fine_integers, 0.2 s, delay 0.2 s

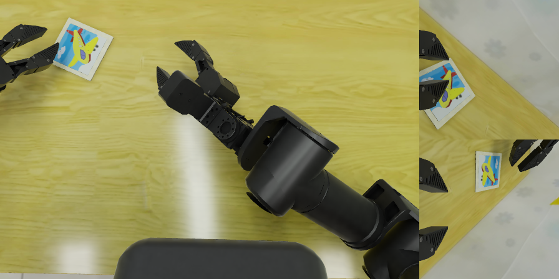R 437 80 96, 66 52 -55, 73 -61 30, 52. L 481 335 80, 65 -42 -64, -72 -60 -34, 30. Camera 152 -7 857, 17 2 -99, 1 -100 -2
43746,8041,9630,-22984,-13138,-14133,5246,48094,33500,7966,24389,-13773,13105,3032

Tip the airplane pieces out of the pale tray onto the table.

44889,12732,8907,-21797,-16479,-13589,3893,49395,34729,7269,23544,-16717,12351,1542
